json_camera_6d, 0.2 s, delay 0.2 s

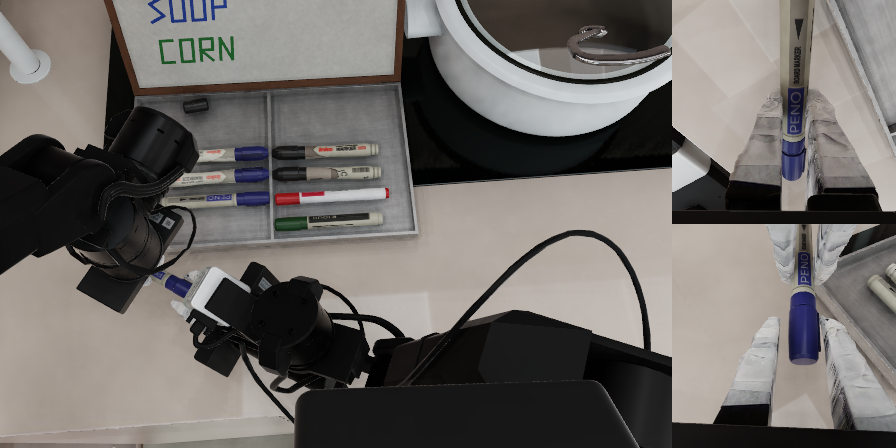R -158 73 613, -84 -30 46, 47 -83 31, 28. L -201 49 620, -10 28 96, 47 -83 29, 15. Camera 684, 0 -35 -94
{"right": {"position": [-0.158, 0.073, 0.613], "rotation": [-0.288, -0.471, -0.834, 0.469, -0.828, 0.307], "gripper": 0.028}, "left": {"position": [-0.201, 0.049, 0.620], "rotation": [-0.877, -0.478, 0.046, 0.469, -0.833, 0.293], "gripper": 0.015}}

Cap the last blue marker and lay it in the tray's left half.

{"right": {"position": [-0.126, 0.080, 0.601], "rotation": [-0.286, -0.473, -0.833, 0.469, -0.827, 0.309], "gripper": 0.029}, "left": {"position": [-0.206, 0.047, 0.620], "rotation": [-0.883, -0.468, 0.031, 0.454, -0.836, 0.308], "gripper": 0.000}}
